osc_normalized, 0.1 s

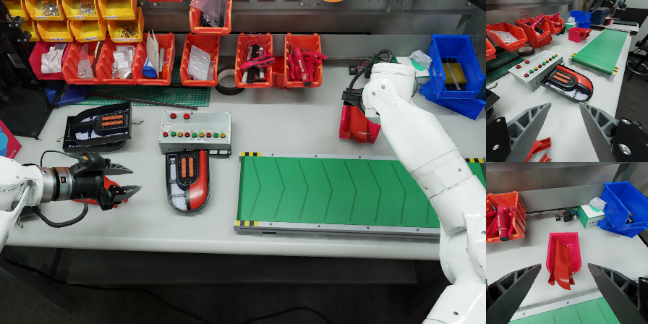R 679 -311 176, 62 -16 -77, -26 -97 0, 75. L 515 271 124, 38 -69 -61, -88 -48 0, 44. Camera -9 -12 965, 56 2 -83, -2 -100 -4

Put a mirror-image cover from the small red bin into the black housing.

[0.007, 0.007, -0.045, 0.000, 0.000, 0.000, -0.48, 0.000, 0.000, 0.000, 0.000, 0.000, 0.000, -0.11]
